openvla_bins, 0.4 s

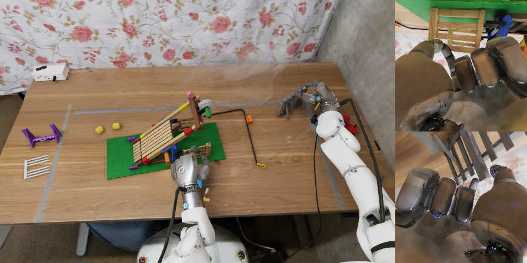R 405 -160 1051, -44 -13 89, -80 49 -33, 27, tips -44 -147 239, -42 -181 240, -19 -148 138, 2 -149 134, 22 -157 126. L 21 81 936, 34 -16 93, -73 -66 15, 0, tips -62 167 218, -65 172 221, -35 155 127, -17 158 124, 2 165 116. Camera 896, 0 -56 -83

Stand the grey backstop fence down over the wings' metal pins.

127 128 131 129 129 128 0 132 120 125 130 134 126 128 128 128 128 128 128 128 128 128 128 128 128 128 128 128 0 128 128 128 128 128 128 128 128 128 128 128 128 128 128 128
